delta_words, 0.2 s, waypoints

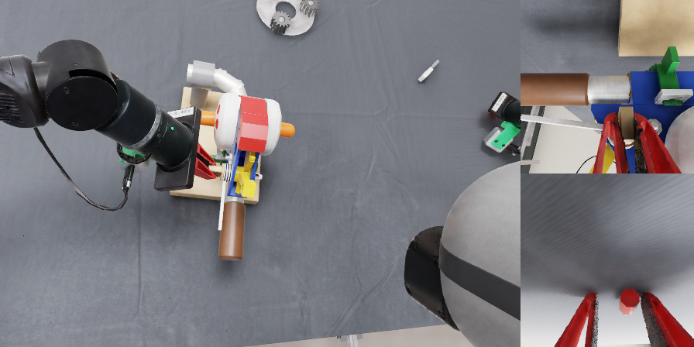R 759 685 453, 24 85 47, -89 0 46, 28. L 55 531 193, 63 78 -3, 5 0 100, 9. Camera 700, 22 92 33, 97 -24 0

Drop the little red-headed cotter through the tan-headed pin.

R left 6 down 2 away 1 tipleft 1 open 1 L right 4 tipaway 0 close 9
